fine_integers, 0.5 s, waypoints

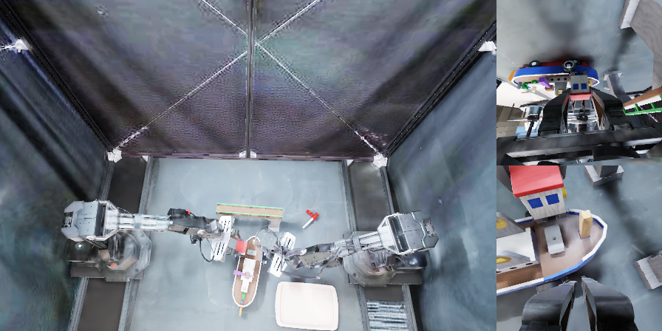R 6 -80 65, 24 50 -83, 90 -44 0, 4. L 13 26 113, -9 -50 -86, 98 -18 0, 38. Camera -222 6 1251, 44 0 -90, 2 -100 1
552,-7979,6524,-23217,-14531,-7028,393,1328,2618,11344,21085,17612,-5690,3764

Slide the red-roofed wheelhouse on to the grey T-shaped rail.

558,-7986,6514,-23227,-14541,-7026,316,1078,2560,11175,21164,17529,-5652,0
